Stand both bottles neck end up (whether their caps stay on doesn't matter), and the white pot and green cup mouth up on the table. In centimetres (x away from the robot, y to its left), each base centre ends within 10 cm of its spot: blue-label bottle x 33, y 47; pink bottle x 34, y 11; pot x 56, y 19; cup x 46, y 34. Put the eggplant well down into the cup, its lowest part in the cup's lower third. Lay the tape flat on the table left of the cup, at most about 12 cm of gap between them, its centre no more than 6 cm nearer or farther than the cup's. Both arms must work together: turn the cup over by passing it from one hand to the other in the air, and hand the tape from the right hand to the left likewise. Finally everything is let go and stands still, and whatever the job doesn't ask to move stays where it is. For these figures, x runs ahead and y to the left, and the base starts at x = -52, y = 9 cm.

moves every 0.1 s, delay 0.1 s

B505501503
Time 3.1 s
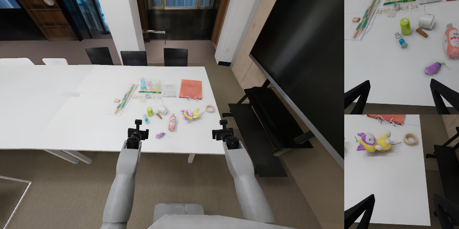C551 R584686362506561579599485504090e578654211 L438685361490562578599516499089e448653210 E500551

R496498502 L498498501 B509503506
R496498502 L497498501 B514504508
R497499501 L498499501 B518505509
R498500501 B519506509
B520506510
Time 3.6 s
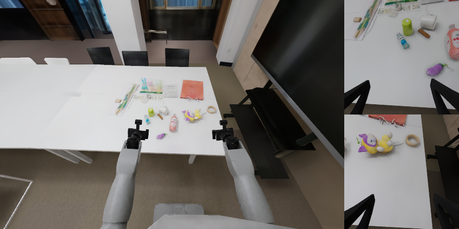C552 R586686361507562579599485503090e579653209 L440685361491562578599516498089e449653210 E500551

B520506510
B520506510
B520506510
B519506509
B519506509
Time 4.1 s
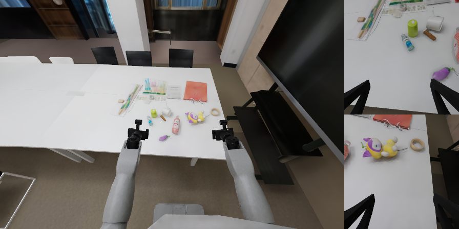C551 R585685364507562579599485503090e578652212 L440684364491562578599516499089e449652213 E500551

B519506510
B520506510
B520506510
B520506509
B520506509
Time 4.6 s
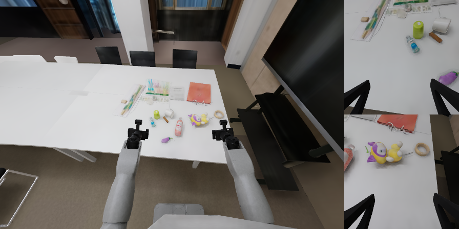C551 R584685362507562579599485503090e577653211 L439684362491562578599516498089e448653211 E500551

B520506509
B520506510
B519506510
B519506510
B519506510
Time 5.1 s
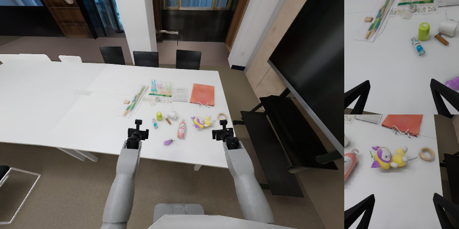C552 R589687361505562579599485505090e584654210 L443685359490562577599516500089e455654208 E500551

B520506510
B520506509
B520506509
B520506510
B520505510
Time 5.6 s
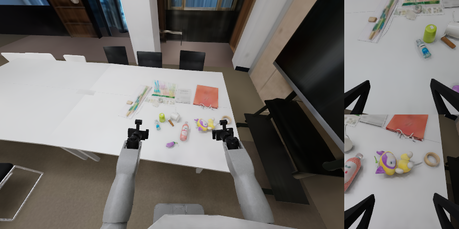C550 R586683366506562579599485504090e581651214 L441682365490562578599516499089e451651214 E500551

B520505510
B520505509
B519506509
B519506509
B519506510
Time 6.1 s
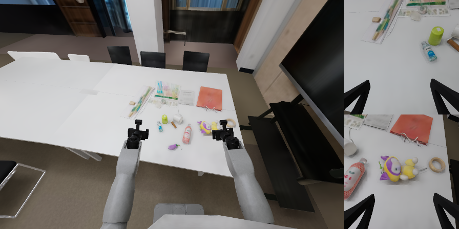C551 R584685365506562579599485504090e578653213 L439684364490562578599516499089e449652213 E500551

B520506510
B520506510
B520506510
B520506510
B520506509
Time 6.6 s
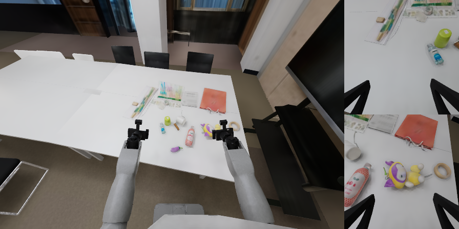C551 R584684363507562579599485503090e577651212 L438683363491562578599516498089e447651212 E500551

B520506509
B520506510
B520506510
B519506510
B519505509
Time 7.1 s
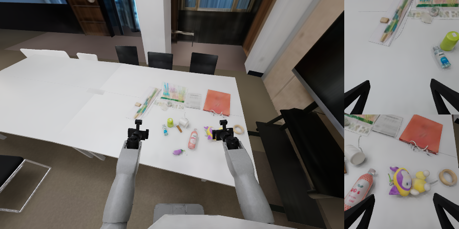C552 R584686361507562578599485503090e576654209 L438685361491562578599516498089e447654210 E500551

B519505509
B520505509
B520506510
B520506510
B520506510
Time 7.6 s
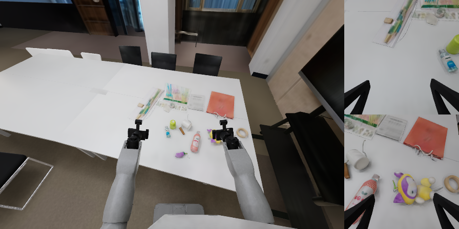C552 R584685361506562579599485504090e578652210 L439684360490562578599516499089e449652209 E500551

B520506510
B520506510
B520506510
B520506509
B520505509
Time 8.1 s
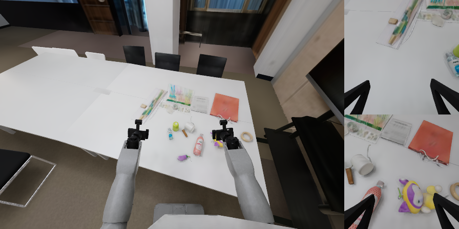C552 R588686361507562579599485503090e581653210 L443684361491562578599516499089e452653210 E500551

B520505509
B520505510
B520506510
B519506510
B519506510
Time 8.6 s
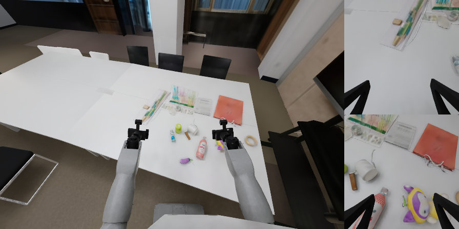C551 R589687365507562579599485503090e581654213 L443686365491562578599516498089e452654214 E500551

B519506509
B520505509
B520505509
B520505510
B520506510
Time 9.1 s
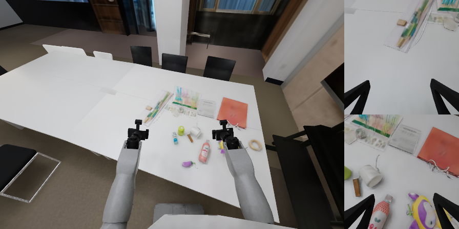C551 R587686363507562579599485503090e579653212 L441685363491562578599516498089e450653212 E500551

B520506510
B520506510
B520506509
B520505509
B520505510
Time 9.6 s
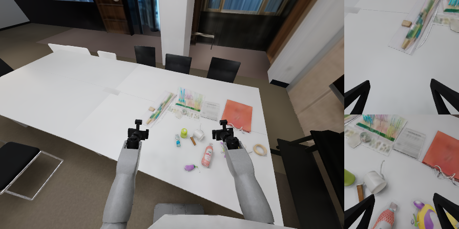C552 R582688363507562579599485503090e575655212 L437687363491562578599516499089e446655212 E500551

B520505510
B520506510
B519506510
B519506510
B519505509
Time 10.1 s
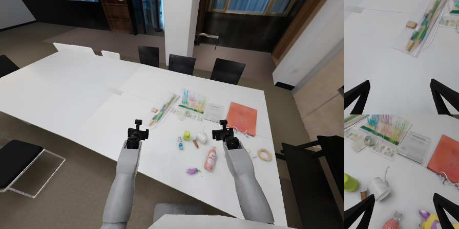C552 R581682364506562579599485504090e575649212 L436680362490562578599516499089e446649212 E500551

B520505509
B520505509
B520506510
B520506510
B520506510
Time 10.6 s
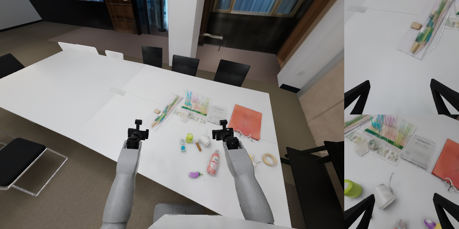C551 R586685365505562579599485505090e581652213 L441684362490562577599516500089e452652211 E500551

B520505510
B520505510
B520505510
B520505509
B520506509
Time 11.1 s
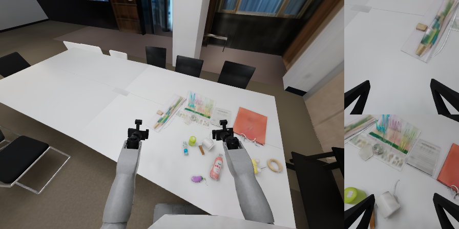C551 R586685364507562579599485503090e579652213 L441683365491562578599516498089e450652214 E500551

B520506509
B520506510
B520505510
B519505510
B519505510
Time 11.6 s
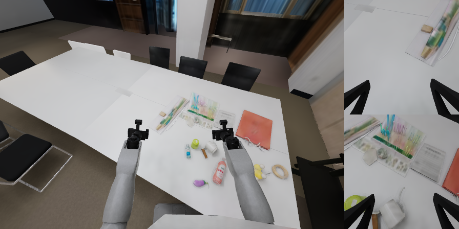C552 R585687362506562579599485504090e580654210 L440685360490562577599516499089e450654209 E500551

B519505510
B520505509
B520505509
B520505510
B520506510
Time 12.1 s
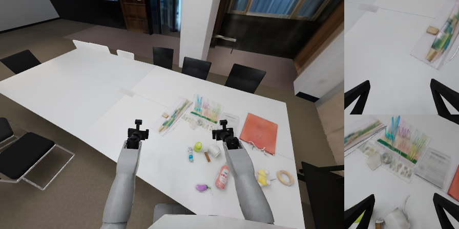C551 R581685361505562579599485505090e577653210 L436684359490562577599516500089e448653208 E500551

B520506510
B520506510
B520505509
B520505509
B520505510
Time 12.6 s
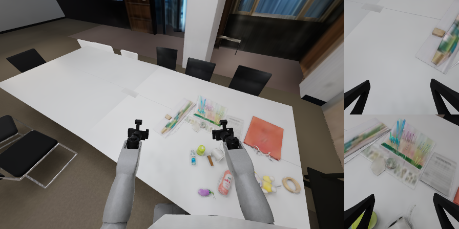C551 R584684362506562579599485504090e577651210 L438683362491562578599516499089e448651211 E500551

B515504507
B510503504
B506501502
hold
hold
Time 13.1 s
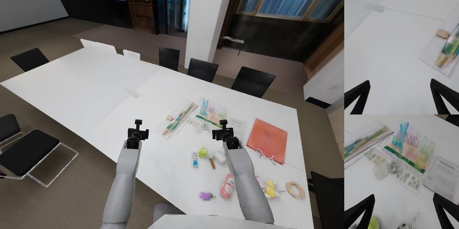C551 R585684365506561579599485504090e579651213 L439683364490562578599516499089e449651213 E500551

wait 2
R499499500e501500500
R495499502500499501500e504500501
R491499503500498501500e508499503
R486498505500497501500e512499505
R485497506501497502500e517498507
R482498506500496502500e521497508
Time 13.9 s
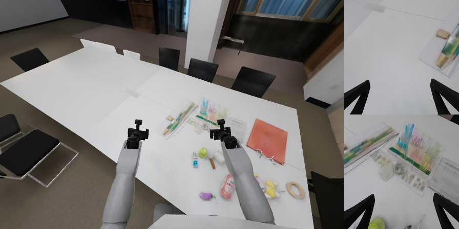C551 R579683366502561579599488507090e581651214 L439683364490562578599516499089e449651213 E500551

R479500505499495502500e524496510
R478502503498495502500e526495511
R479504501498495502500e529494511
R481508498497495502500e531492511
R483513494495495501500e533491512
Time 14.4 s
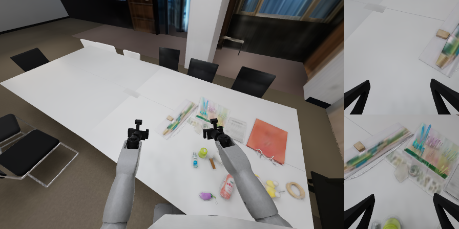C551 R565685367491563577599495516090e593649218 L439683364490562578599516499089e449651213 E500551

R487517490494496500500e534489512
R490520486493496500500e535488512
R496524482491497499500e536486511
R502527478490498498500e536484511
R508529476490498498500e536483510
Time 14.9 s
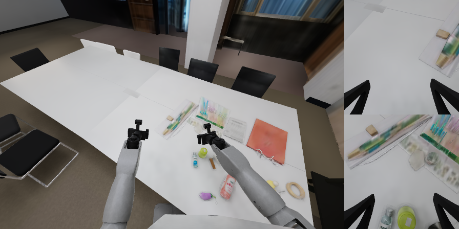C551 R555695358484573567597501523090e608643223 L439683364490562578599516499089e449651213 E500551

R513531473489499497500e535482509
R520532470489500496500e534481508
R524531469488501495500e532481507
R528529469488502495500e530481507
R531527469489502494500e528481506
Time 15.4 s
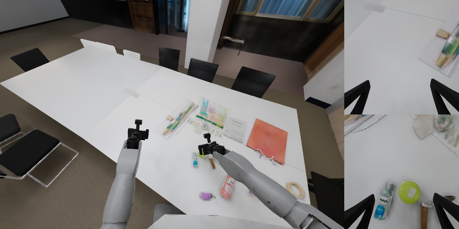C551 R560713340486587548597503523090e625634227 L439683364490562578599516499089e449651213 E500551

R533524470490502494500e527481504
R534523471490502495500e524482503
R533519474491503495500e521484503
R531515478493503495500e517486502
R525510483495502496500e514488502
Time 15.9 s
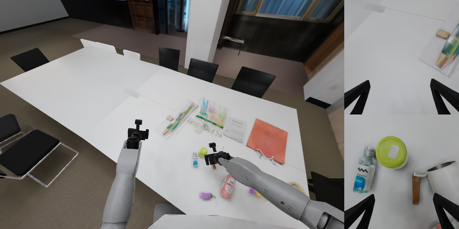C551 R573724324495594532598499519090e635627228 L439683364490562578599516499089e449651213 E500551

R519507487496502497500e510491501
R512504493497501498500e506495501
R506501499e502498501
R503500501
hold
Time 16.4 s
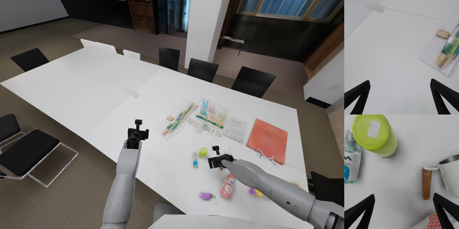C551 R578726321497596529598497518090e638624229 L439683364490562578599516499089e449651213 E500551

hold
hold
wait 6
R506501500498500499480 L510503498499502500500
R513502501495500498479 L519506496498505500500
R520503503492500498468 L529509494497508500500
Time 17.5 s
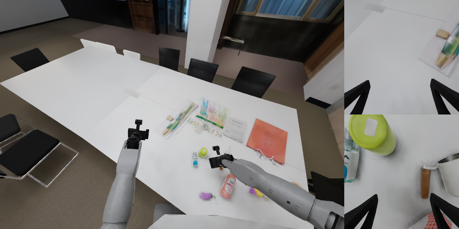C551 R580727320498596526598497518073e639624229 L441683364491563578599516498089e449651213 E500551

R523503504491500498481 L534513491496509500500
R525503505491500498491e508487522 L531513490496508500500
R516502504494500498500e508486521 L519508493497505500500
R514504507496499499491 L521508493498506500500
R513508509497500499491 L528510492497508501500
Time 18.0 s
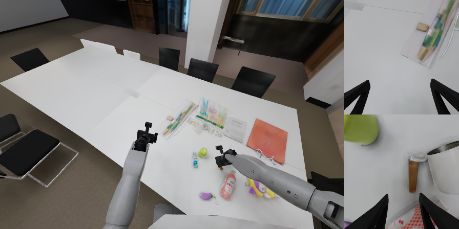C551 R589729320501599511598497519044e640620237 L457688360503567574598514484089e449651211 E500551

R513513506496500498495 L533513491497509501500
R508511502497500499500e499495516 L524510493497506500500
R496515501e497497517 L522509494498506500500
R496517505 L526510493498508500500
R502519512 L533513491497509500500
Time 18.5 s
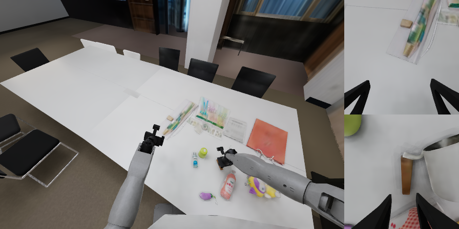C551 R594737320503600506598496519038e640619242 L472693356513570570594513470089e448651211 E500551

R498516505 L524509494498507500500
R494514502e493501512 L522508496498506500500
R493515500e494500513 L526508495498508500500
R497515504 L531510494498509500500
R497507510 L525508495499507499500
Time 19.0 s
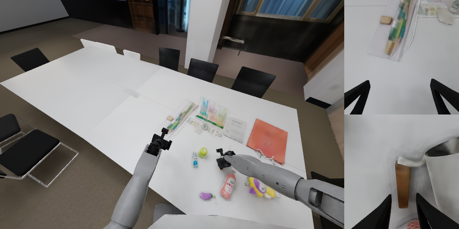C551 R595745320503600506598496519038e637620246 L488698352523573564589510456089e447651212 E500551

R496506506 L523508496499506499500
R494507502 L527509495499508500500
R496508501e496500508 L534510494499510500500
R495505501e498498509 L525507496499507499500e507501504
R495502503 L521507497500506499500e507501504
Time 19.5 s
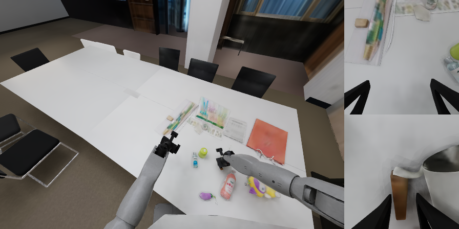C551 R596748321503600506598496519038e635621248 L501702348532574559583508445089e448651214 E500551

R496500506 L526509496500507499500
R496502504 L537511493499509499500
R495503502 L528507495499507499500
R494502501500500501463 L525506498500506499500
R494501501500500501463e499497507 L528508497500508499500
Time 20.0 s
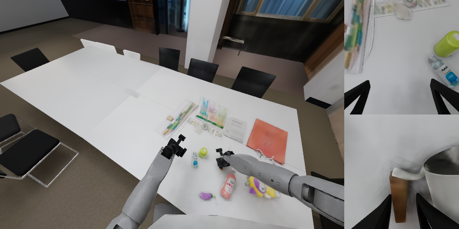C551 R596749321503600506598496519031e634620249 L514707345540574554576506436089e450651216 E500551

R495500501500499500477e500496507 L535510494499509498500
R497498504501499500481 L526506495499507498500
R497499503501500500481 L526506497500507498500
R498501499500500500481 L530508496500508499500
R498501499 L534511495500509499500
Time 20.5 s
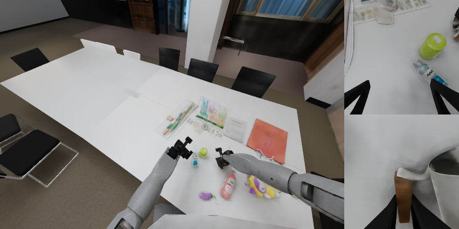C551 R595749322503600506598496519020e634620251 L527711342548574547567503426089e452651221 E500551

R498501500 L529506495500507498500
Re501496506 L528506496500507498500
R499500501e502495507 L530508495500508498500
R499498503 L532509496500508498500
R501499502 L527505497500506498500
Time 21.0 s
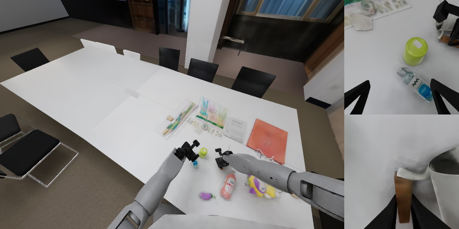C551 R594749322503600507598496519020e635619253 L541716338556573539557501418089e456651226 E500551

R502496499 L523503498501505498500
R502492498 L520504498501505498500
R500492498 L514505498500504499500
R504489500 L508501500
R505487501 L504499501
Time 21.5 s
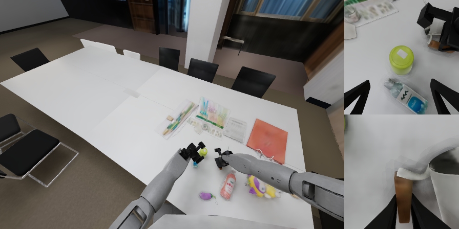C551 R592747321502600507598497519020e636618252 L551719336561571535550499413089e460651229 E500551

R503487501e510488505 L502498501
R504489501e509488506 L502498501
R504490505 L502499500
R504491504
R503491502
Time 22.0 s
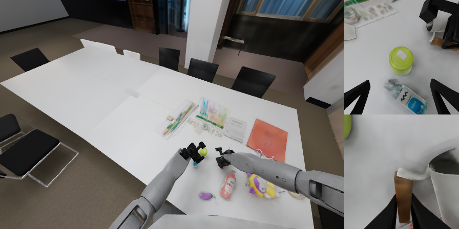C551 R593742321502600506598497520020e639614253 L551719336561571535550499413089e460651230 E500551

R502491501
R503492501
R503495501
R503498501e503494505
R503499501
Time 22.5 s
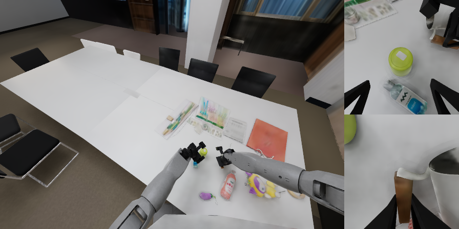C551 R593740321502600507598497519020e640613253 L551719336561571534550499413089e460651230 E500551

R503497504
R503499501
hold
hold
hold
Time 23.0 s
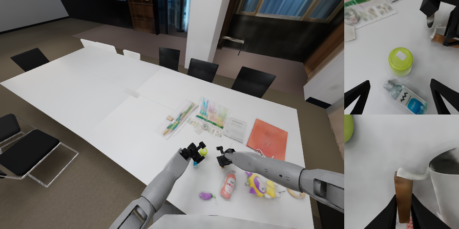C551 R594739321503600506598496519020e641612254 L551719336561571534550499413089e460651230 E500551

hold
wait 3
R501500503503502500490 L504504503
R501499506506504499490 L508509505
R503499510511507499490 L516518508
R504499511514509499490 L522523511
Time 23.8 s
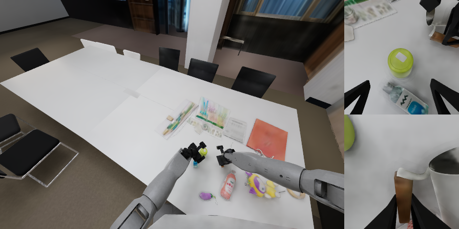C551 R594738326504599516599494513020e641612252 L554722337562571534549499413089e464650233 E500551

R505499512515511499490 L524526513
R505500510515511498490 L523525514
R504501511516510499490 L518521512
R502500512516509500490 L513517510
R502500513517510501490 L508512506
